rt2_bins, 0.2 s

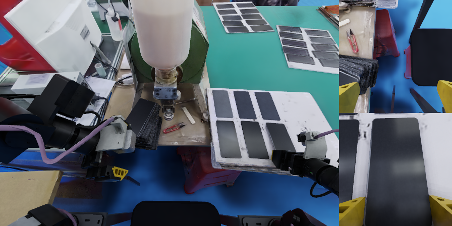R 214 -392 67, 64 -5 -76, -7 -100 1, 71. L 178 125 184, 2 -61 -79, -100 -4 0, 91. Camera 58 5 561, 54 2 -84, 2 -100 -1

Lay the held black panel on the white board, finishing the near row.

0 128 128 127 128 129 127 92 128 128 128 128 128 128 9
